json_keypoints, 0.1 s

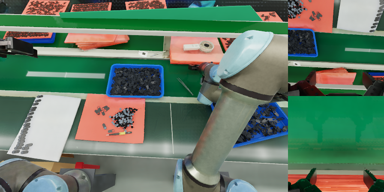R 686 -342 10, 71 -2 -70, 3 100 0, 88. L 381 368 433, 50 1 -87, -3 100 0, 87. Camera 79 -9 755, 46 2 -89, 2 -100 -1
{"right": {"points": [600.4, -340.1, 93.9, 684.8, -396.1, 10.0, 687.5, -288.6, 9.9]}, "left": {"points": [320.8, 366.5, 537.2, 379.4, 421.5, 433.2, 382.2, 314.1, 433.4]}}

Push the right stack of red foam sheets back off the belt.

{"right": {"points": [627.8, -341.1, 93.9, 712.1, -397.0, 9.8, 714.8, -289.5, 9.9]}}
